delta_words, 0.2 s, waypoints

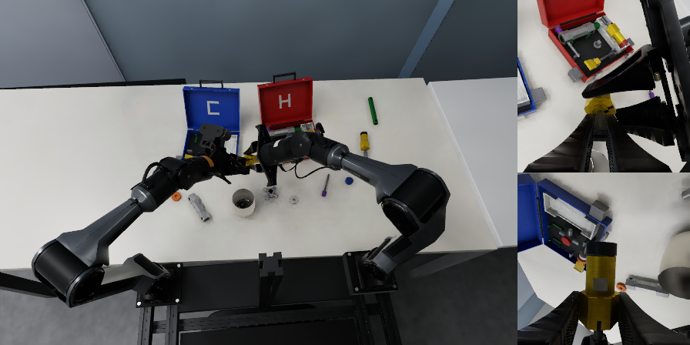R -21 755 441, -62 75 25, 19 45 -87, 33. L -49 729 422, 59 67 46, 80 -38 -47, 11. Camera 922, 0 88 47, 100 0 0

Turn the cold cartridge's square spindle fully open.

R up 1 near 2 tipaway 0 close 14 L left 1 up 1 tipaway 5 cw 5 tipleft 4 close 4
